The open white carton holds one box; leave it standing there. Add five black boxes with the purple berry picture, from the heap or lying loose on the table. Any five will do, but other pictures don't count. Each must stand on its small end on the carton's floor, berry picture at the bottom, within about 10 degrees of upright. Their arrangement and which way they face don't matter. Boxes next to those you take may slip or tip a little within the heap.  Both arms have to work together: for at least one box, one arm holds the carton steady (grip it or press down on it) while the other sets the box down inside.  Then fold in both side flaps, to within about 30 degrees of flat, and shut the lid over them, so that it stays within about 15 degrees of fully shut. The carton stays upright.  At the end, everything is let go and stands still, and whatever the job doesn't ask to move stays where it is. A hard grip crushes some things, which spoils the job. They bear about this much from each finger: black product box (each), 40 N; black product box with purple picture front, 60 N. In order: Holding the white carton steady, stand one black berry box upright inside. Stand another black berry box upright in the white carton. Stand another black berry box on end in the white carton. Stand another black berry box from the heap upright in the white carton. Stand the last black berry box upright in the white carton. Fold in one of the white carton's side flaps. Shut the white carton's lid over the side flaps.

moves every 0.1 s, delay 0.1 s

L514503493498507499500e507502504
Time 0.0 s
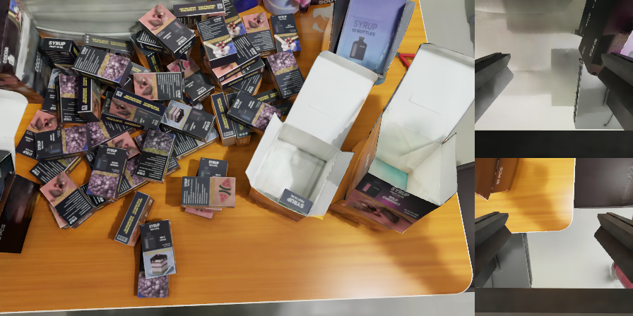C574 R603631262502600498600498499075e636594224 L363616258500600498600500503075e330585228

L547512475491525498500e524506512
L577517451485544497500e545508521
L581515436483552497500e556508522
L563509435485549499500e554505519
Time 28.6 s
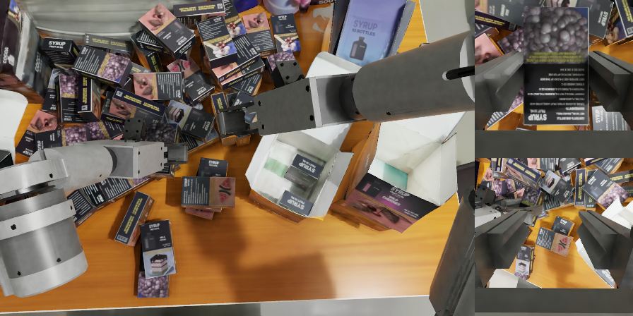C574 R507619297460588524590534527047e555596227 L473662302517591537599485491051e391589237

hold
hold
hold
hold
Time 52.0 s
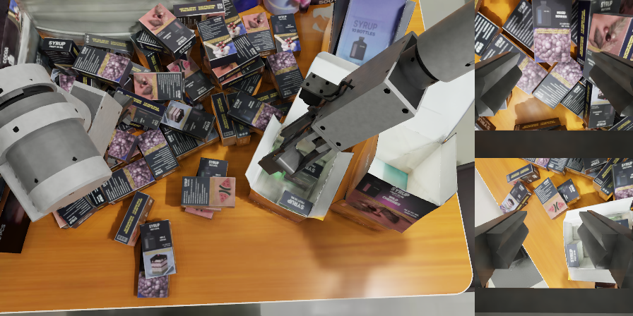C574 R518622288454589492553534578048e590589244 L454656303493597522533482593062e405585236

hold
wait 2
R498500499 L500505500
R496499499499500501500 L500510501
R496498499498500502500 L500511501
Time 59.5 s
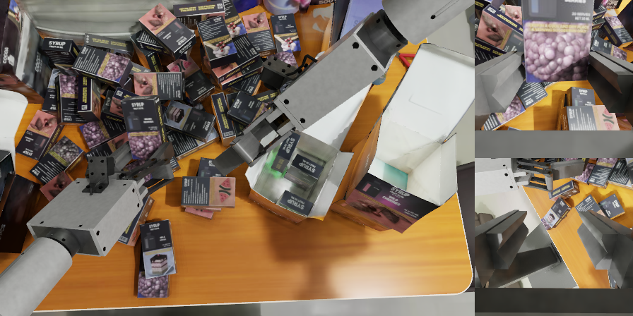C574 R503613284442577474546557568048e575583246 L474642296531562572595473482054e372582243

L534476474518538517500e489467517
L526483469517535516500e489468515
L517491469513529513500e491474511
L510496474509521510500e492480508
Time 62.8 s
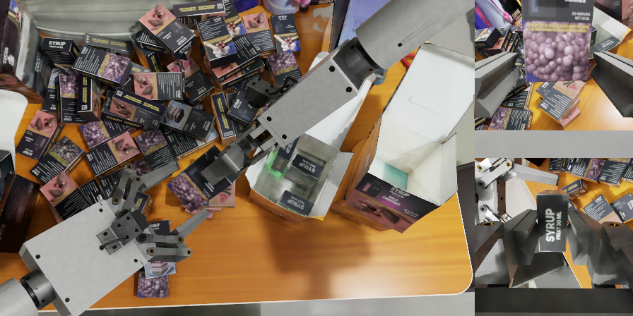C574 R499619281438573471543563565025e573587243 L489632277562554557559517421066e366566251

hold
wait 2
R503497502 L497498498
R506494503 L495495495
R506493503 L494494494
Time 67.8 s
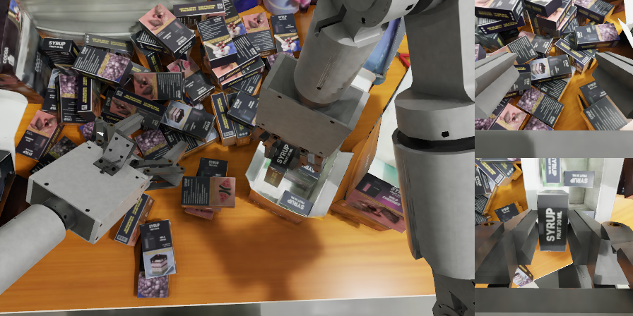C574 R522631288501600500588499453025e557585238 L476639303532568566588504453067e373569250

L483527519480471495500e531501499
L487528505478472494500e531501498
L493528491476473493500e530501497
L498526481476473492500e529501496
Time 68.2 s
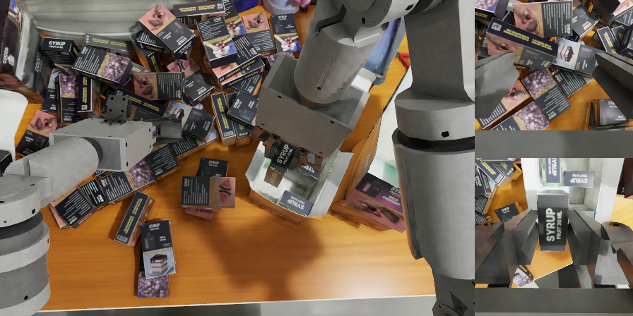C574 R522631288501600500588499453025e557585238 L469650310511586550599489496067e385570249

L505523473477476493500e527500496
L510519468477480493500e525500495
L513514468480482493500e520500495
L515509470484486494500e517500496
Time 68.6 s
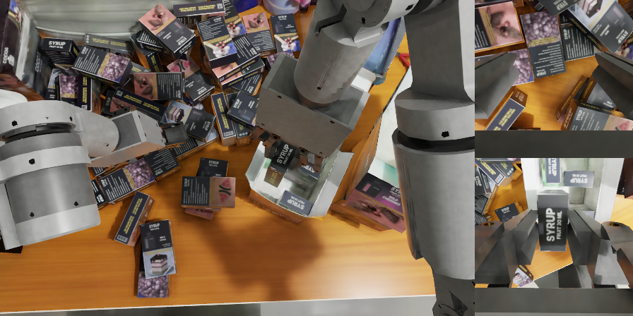C574 R522631288501600500588499453025e557585238 L471660299508598521593485535067e396570247

L511506477488490496500e512500497
L508503485492495498500e508499498
L504501495497498499500e504499499
hold
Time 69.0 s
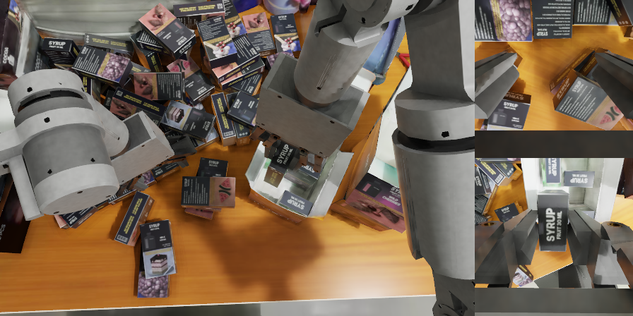C574 R522631288501600500588499453025e557585238 L474662290510599506587488549067e401570246

hold
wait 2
R500505500 L500504499500501500494
R500509501 L500509499500501500494
R500511501500499500500 L500511499500500500488
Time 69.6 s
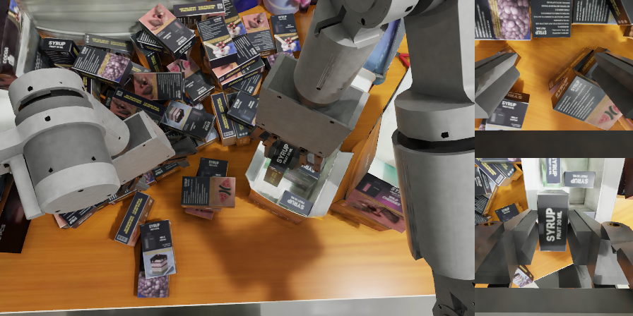C574 R522632289500600500588500453025e557585238 L475663290511599506586488549064e401570246

R500511500 L501511499500500500492
R500511500 L501511499500501500495
R500511500 L501510499
R500511500 L501511500
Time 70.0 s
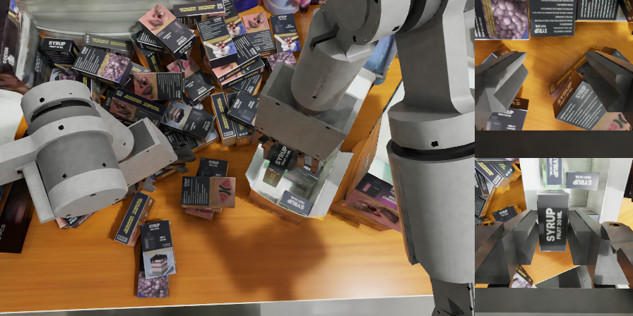C574 R522636289500600500589500454025e557587237 L475667290511599506587488548053e402572245

R500510500 L501511501
R500510500 L501510500
R500511499 L502511500
R500511499 L502511500
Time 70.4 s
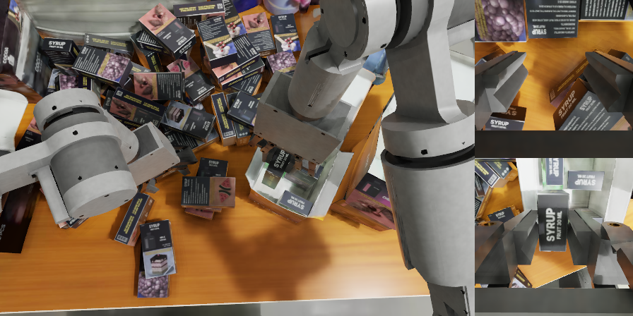C574 R522640289500600500589500454025e558589235 L475672290511599506587488548053e404573243

R500511500 L502511500e506498499
R500511500 L501511500e506497499
R500511500 L500511500
R500511499 L501510501
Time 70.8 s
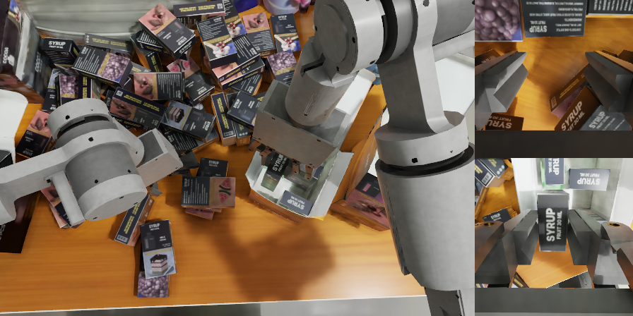C574 R522645289500600500589500454025e559591234 L476677290511599506587488548053e407574242

R500510500 L502510500
R500511500 L502510500500500500506
R500511499 L502509499500500500506
R500511500 L497503502500500500510
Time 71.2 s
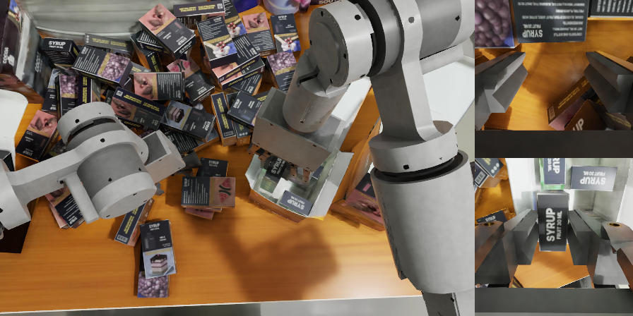C574 R522649289500600500589500454025e559593232 L476681291511599506587488548055e410574240

R500511500 L494499504500500500508
R500511500 L494499507500500500505
R500510499 L496499507
R500508499 L498499506
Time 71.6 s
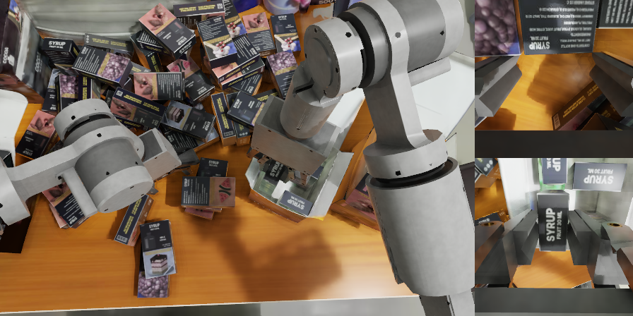C574 R522654289500600500589500454025e560595231 L474682293510599506587488548063e410575240

R500507500 L498499507
R500504500499499500514 L499500504500500500494e502494502
L500500502500500500494e499495503
L500499501500500500488
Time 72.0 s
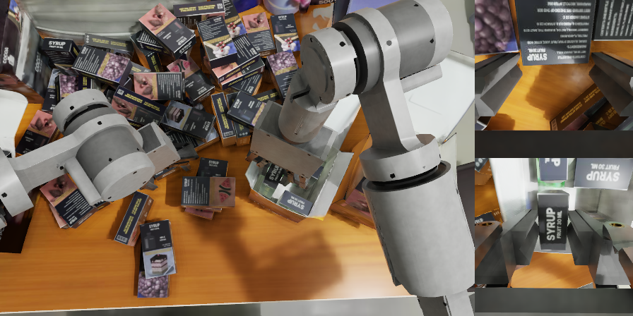C574 R522657289500600499589499455031e560596230 L474682294511599505587488548060e412573240

R500500500500500500491 L500499500500500500488
R500500500500500500489 L500500500500500500488
R500500500500500500492 L500500500500500500488
L500500500500500500494
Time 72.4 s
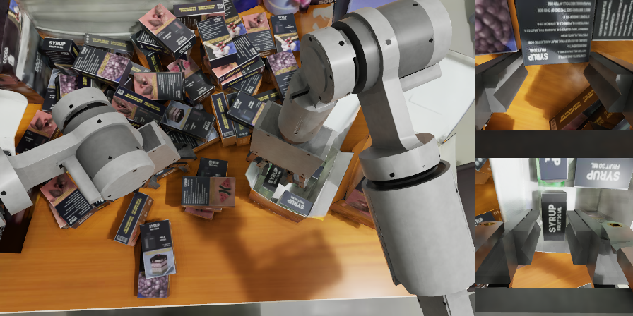C574 R522657288500600499589499455024e560595231 L474681294511599505587488548053e412572240

L500500500500500500494
L500500500500500500494
R500500500500500500509 L500500500500500500504
R500500500500500500509
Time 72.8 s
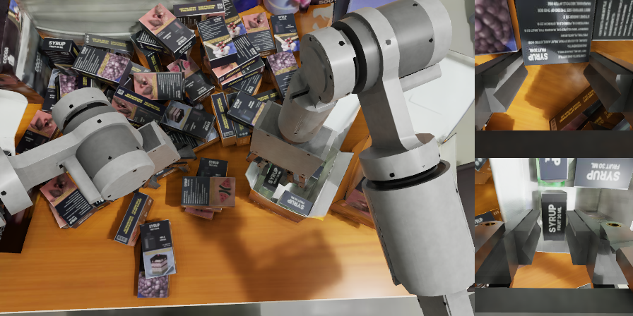C574 R522657288500600499589499455025e560595231 L474681294511599505587488548053e412572240

R500500500500500500507
hold
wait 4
R500495500
R500490500
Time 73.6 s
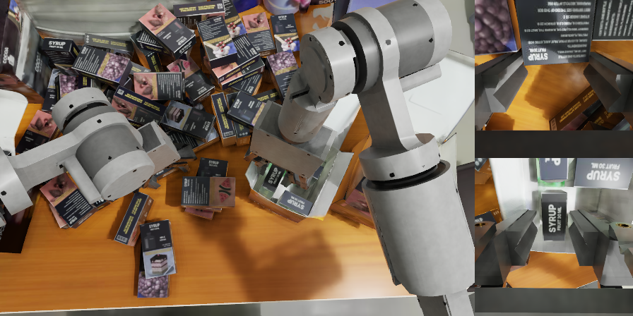C574 R522657288501600499589499455031e560595231 L474681294511599505587488548053e412572240

R500488500500500500507
R500488500500500500507
R500488501501500500511 L502498497
R500488501501500500508 L504497494
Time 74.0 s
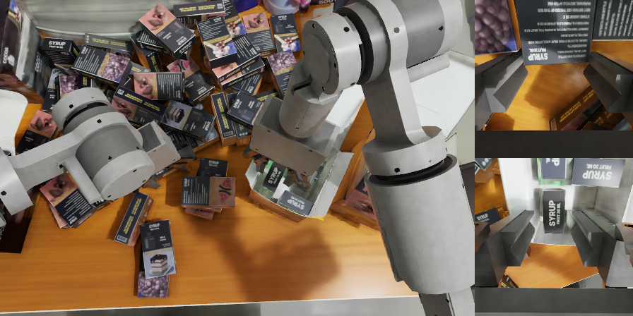C574 R522652288501600499589499455037e559594232 L474681294511599505587488548053e412572240

R500488500500500500511 L504497492
R500488500500500500507 L504497492
R500488500500500500505 L502493496
R500489500 L500489500
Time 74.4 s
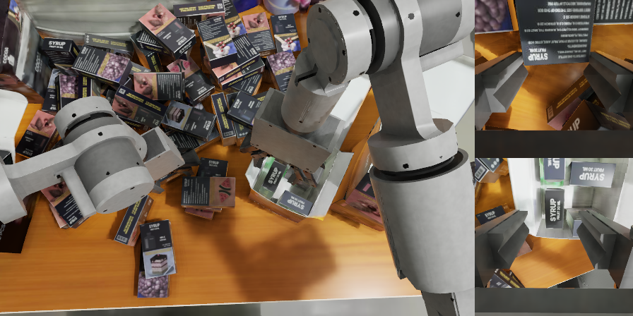C574 R522647288500600499589499455047e559592233 L476679291511599505587488548053e409572242

R500490500 L499489500
R500492500 L500489500
R500493501 L500488501500500498500e488491509
R500493501 L500488501500499496500e483491510
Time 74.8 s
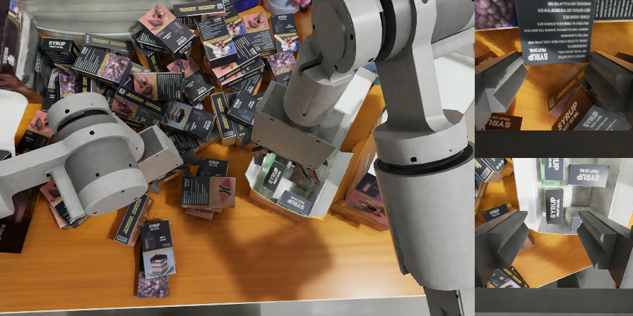C574 R522643288500600499589499455047e558591234 L476675291511599505587487548053e406570244

R500493500 L500488500498496493500
R500493500 L501488500497495490500
R500493500 L499489501497494487500
R500493500 L499489501497492485500
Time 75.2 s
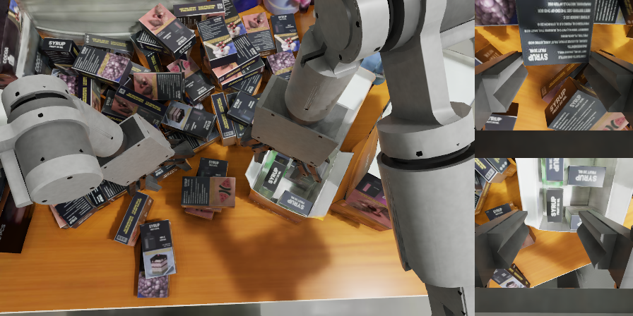C574 R522640288500600499589499455047e558589235 L477669291523597503582479554053e395569248

R500496500 L499494501498495491500
hold
hold
hold
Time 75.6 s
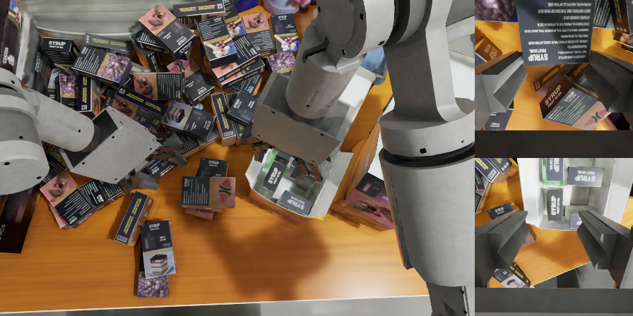C574 R521639288500600499589499455047e558589235 L476667292533594503575472559053e384571249

hold
R498499500501498501500e501501499
R492497499503492505500e503507495
R484493498506485510500e506514490
R480490494509480513500e509520485
R479486491512476514500e511523482
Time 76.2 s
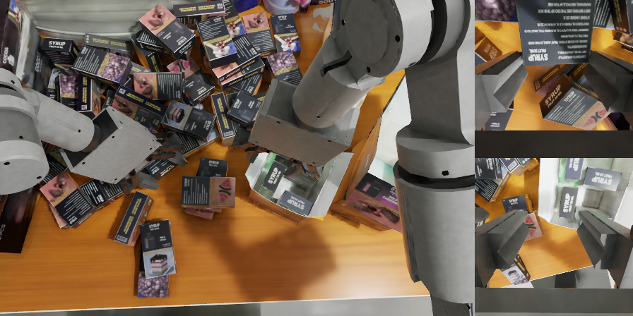C574 R517636288490599506595511471047e559593233 L476667292533594503575472559053e384571249

R480482489514475514500e511523480
R483479488515477512500e511521480
R487480486515480510500e511519481
R492483487513484507500e509515484
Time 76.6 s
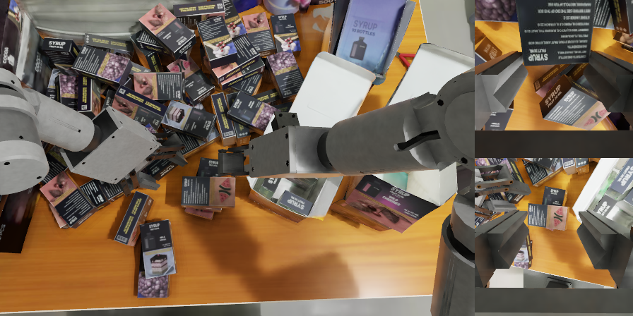C574 R508628283467593519594531511047e563602225 L476667292533594503575472559053e384571249

R496489491508490504500e505509490
R499497497502497501500e502503497
hold
hold
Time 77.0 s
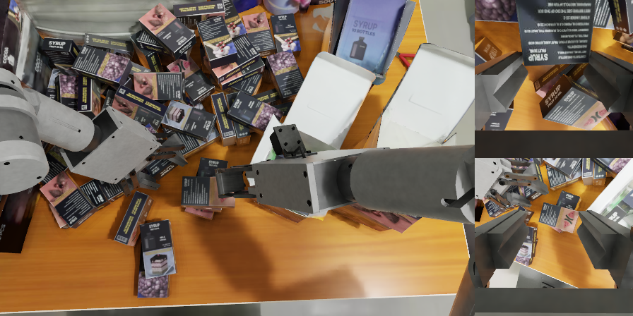C574 R507624281460589524590534526047e565605221 L476667292533594503575472559053e384572249

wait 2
L505497496499498498500e496504499
L518486489498493491500e484514494
L528468486496487482500e470526488
L527450491496482477500e461532482
L517437503497479475500e459532478
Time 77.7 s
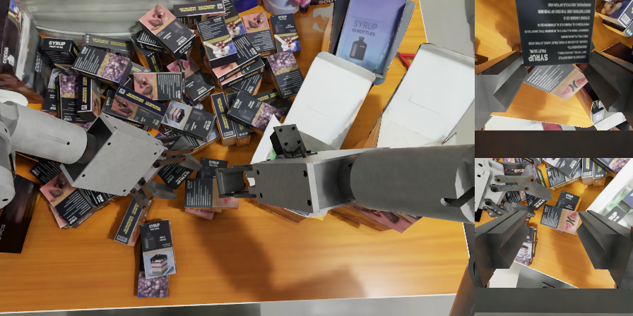C574 R507624281460589524590534526047e565605221 L485656287550586504559462571053e376578246

L504440510498482478500e465527478
L496460511499488487500e478516485
L497484504500496495500e492506494
L499497500
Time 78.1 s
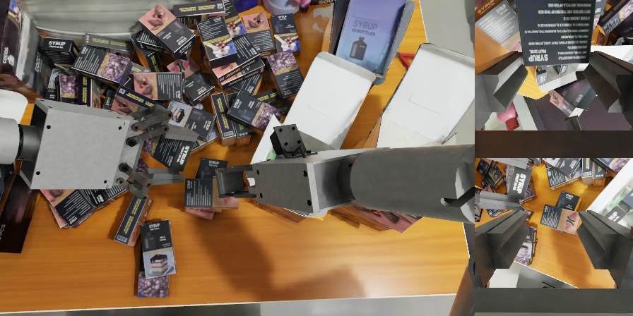C574 R507624281460589524590534526047e565605221 L487635291569571515531453582053e364588239

hold
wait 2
L509501497499498497500e503508494
L530500490498494487500e509529477
L548495483496489476500e515550454
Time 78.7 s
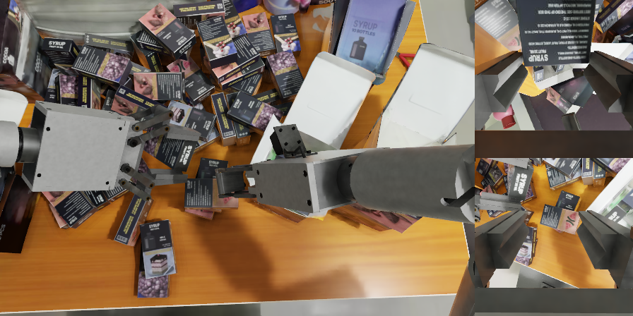C574 R507624281460589524590534526047e565605221 L491634290572567517526452584053e364592235

L546490482493484470500e519559435
L531487486492481469500e519555425
L513487492493482474500e515541430
L503493495496488484500e511524453
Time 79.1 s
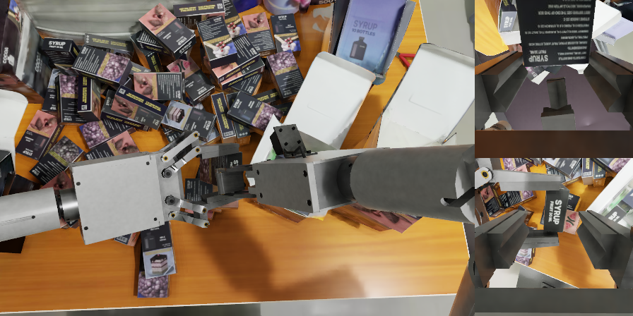C574 R507624281460589524590534526047e565605221 L506629284589535531485459590053e371613211

L500499497498495494500e504509480
hold
hold
hold
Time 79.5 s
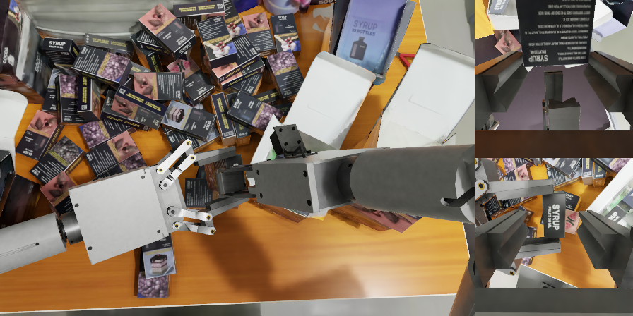C574 R507624281460589524590534526047e565605221 L506628283589527537474464589053e372618200

hold
R499504500
R497508500500499499500
R496509500
R497509501500500498500
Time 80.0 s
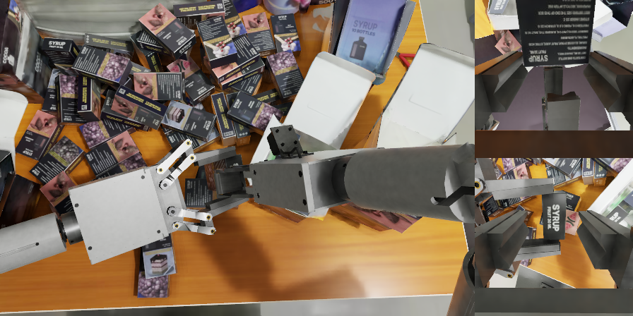C574 R506626281460589523591533526047e565606221 L506628283589527537474464589053e372618200

R497510502
R496510502
R496509502e507503500
R496509502e508502501 Le496498504
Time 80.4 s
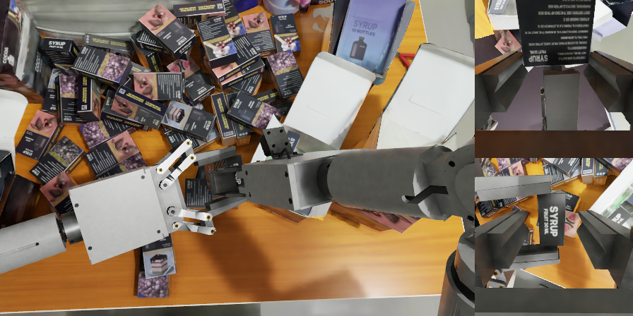C574 R504630282462589523591532526047e566607220 L506628283589527537474464589053e372618201

R498505502501499500494 Le496498504
R499502500500500500494
R500500500500500500488
R500500500500500500488
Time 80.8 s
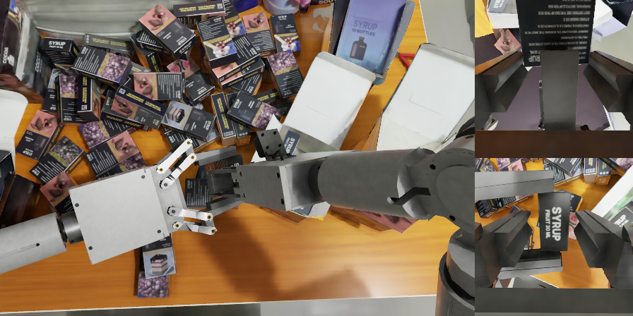C574 R504632282462589523591532527040e567607220 L507628283589527537473464589053e372618201

R500500500500500500488
R500500500500500500488
R500500500500500500488
R500500500500500500488
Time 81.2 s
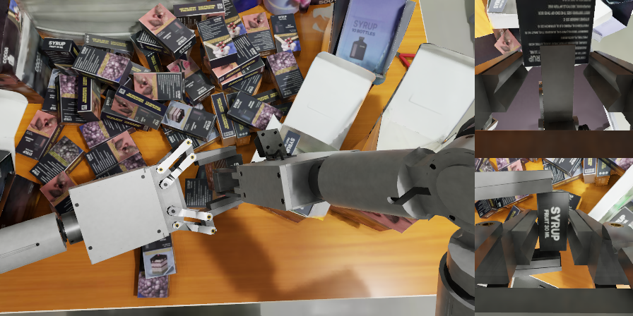C574 R504632282462589524591532526026e567607220 L507628283589527537473464589053e372618201

R500500500500500500494
R500500500500500500494
R500499500500500500494 L500500500500500500516
R500500500500500500504 L500501500500500500516
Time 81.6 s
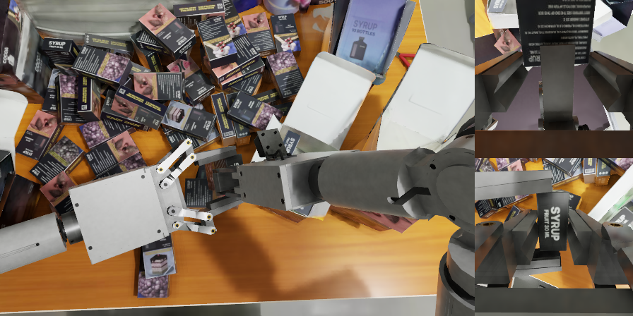C574 R504632282462589524591532526025e567607220 L507628283589527537473464589054e372618201

L500501500500500500513
hold
hold
hold
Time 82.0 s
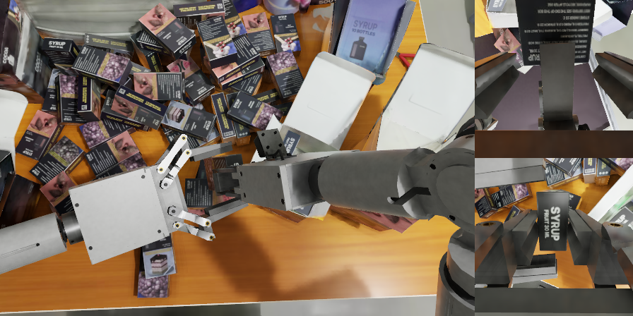C574 R504632282462589523591532526025e567607220 L507628283589527537473464589067e371618201

hold
R502496499 L497497499
R503492498 L494495497
R504491497 L493495497
R504490498 L492495497
R504490498 L492495497
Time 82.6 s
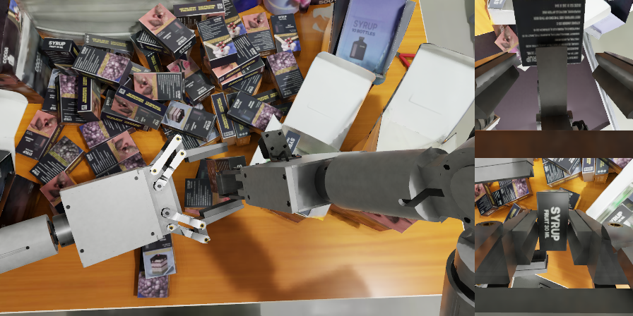C574 R505629281462590523591532526025e567606221 L505625282589526537474464589067e370618201

R504490498 L493496497
R504491498 L493495497
R504491498 L493495497
R504491497 L493495497
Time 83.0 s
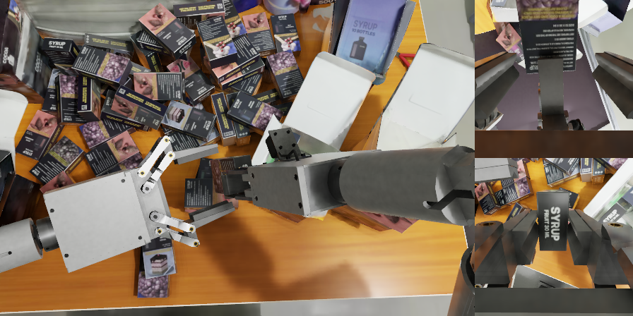C574 R507625280462590523591532526025e567605223 L502623281589526537474464589067e367618200

R504490498e504496508 L493495497
R502494499e504497506 L496497499
hold
hold
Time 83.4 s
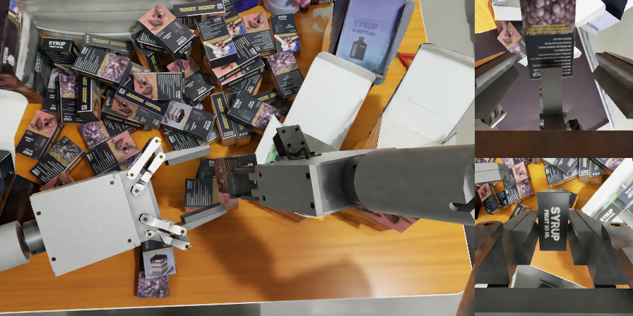C574 R508622280462590523591532526025e568604225 L500622280589526537474464589067e366618199

hold
L500501499503502503500e497498505
L501503498510506509500e493492517
L500507498519512517500e487484531
L495512501527516524500e483476541
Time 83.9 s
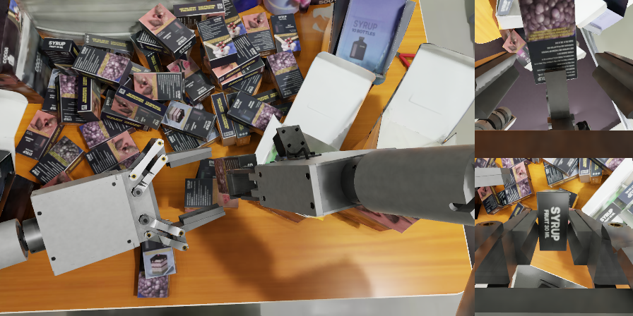C574 R508622280462590523591532526025e568604225 L499623279589531534484452586067e363615204

L487517506530518528500e480469545
L476520513531518530500e479464546
L468519519529517529500e479462541
L464517522526515527500e482464535
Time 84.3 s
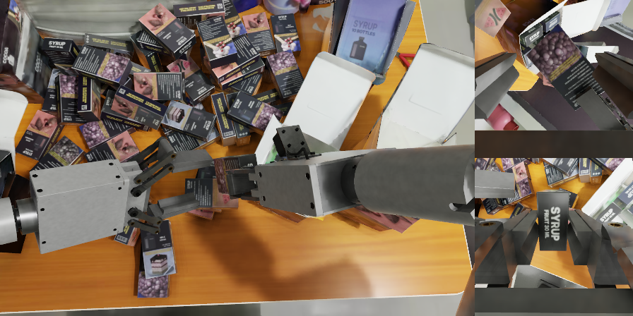C574 R508622280462590523591532526025e568604225 L493631282580551530531421553067e356603222

L468512521519511521500e486471525
L479507514511507513500e492481515
L492502506504503505500e497493506
L498500501
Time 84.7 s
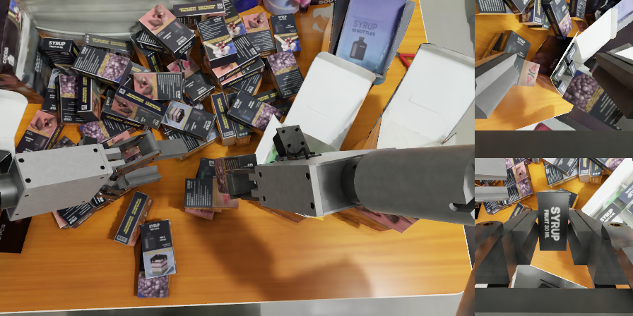C574 R508622280462590523591532526025e568604225 L482636289570563534557422527067e351592232

hold
hold
hold
L500501501e501501500
L500504502501501502500e503501501
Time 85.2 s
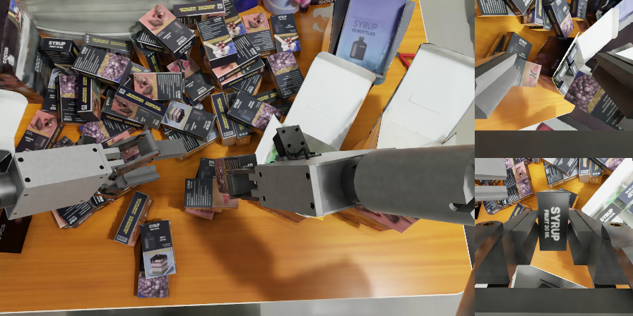C574 R508622280462590523591532526025e568604225 L482636289570563534558423526067e351592232

L499508503503503505500e505499503
L498511506504504507500e507498504
L497514508505506508500e509498505
L497516508506508509500e510498505
